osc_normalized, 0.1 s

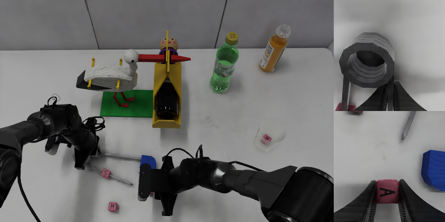R 200 20 36, 2 45 -89, 100 -1 2, 21. L 311 193 17, -3 -17 -98, 99 -13 -1, 6. Camera -1 -13 879, 46 0 -89, 0 -100 0

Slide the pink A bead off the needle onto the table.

[0.000, -0.010, -0.035, 0.014, -0.004, 0.027, 0.80, 0.000, 0.000, 0.000, 0.000, 0.000, 0.000, 1.00]
